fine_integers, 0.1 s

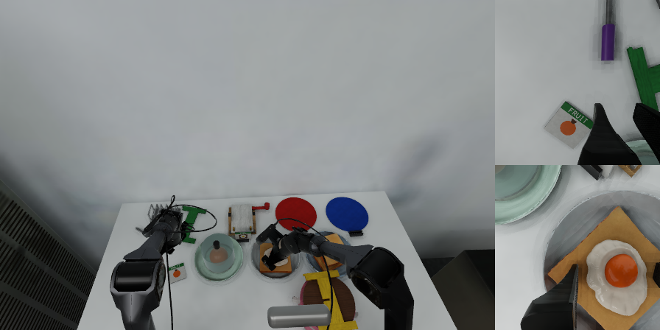R 343 -39 36, 25 23 -94, 67 -74 0, 85. L 385 330 65, 12 19 -98, 82 -57 -1, 37. Camera -101 59 959, 70 -2 -71, -5 -100 -2
34332,-3929,3568,-27790,-10766,-4822,8482,38503,33002,6481,-26716,-14002,-2912,3736

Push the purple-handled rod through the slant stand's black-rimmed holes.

34461,-4105,3568,-27812,-10695,-4840,8598,38604,33214,6534,-26731,-13958,-2905,3652
